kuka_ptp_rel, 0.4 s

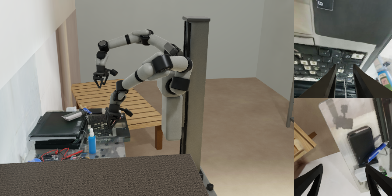R joints -112 52 -109 -70 -1 -62 -56, 428 -294 177, 0 0 -100, 42 91 0, 67. L joints -106 49 -108 -114 -23 -14 -48, 398 113 69, 24 4 -97, -20 98 -1, 27. Torso joints 309. Base. Camera 455 1825 855, -14 -93 -34, -99 15 0

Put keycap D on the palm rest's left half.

R: GRIP(68.2)
L: PTP_REL {A1 0.71, A2 4.18, A3 -2.49, A4 6.97, A5 -20.77, A6 -13.56, A7 16.71}
L: GRIP(27.6)
